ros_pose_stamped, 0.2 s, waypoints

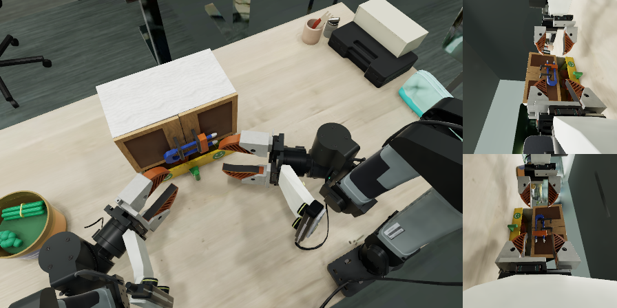R 304 -59 138, 56 83 -6, 11 0 99, 74. L 312 77 138, 48 -87 -5, -12 0 -99, 60. Camera 66 58 659, 41 -21 -89, -46 -89 0
right_pose: {position: {x: 0.3043, y: -0.0587, z: 0.1376}, orientation: {x: 0.247, y: 0.685, z: 0.664, w: 0.170}}
right_gripper: {position: 0.0738}
left_pose: {position: {x: 0.3123, y: 0.0775, z: 0.1381}, orientation: {x: -0.218, y: 0.693, z: -0.674, w: 0.137}}
left_gripper: {position: 0.0601}

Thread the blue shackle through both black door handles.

right_pose: {position: {x: 0.2993, y: -0.0593, z: 0.1403}, orientation: {x: 0.238, y: 0.686, z: 0.666, w: 0.172}}
right_gripper: {position: 0.0751}
left_pose: {position: {x: 0.3057, y: 0.0784, z: 0.1398}, orientation: {x: -0.209, y: 0.694, z: -0.675, w: 0.137}}
left_gripper: {position: 0.0602}
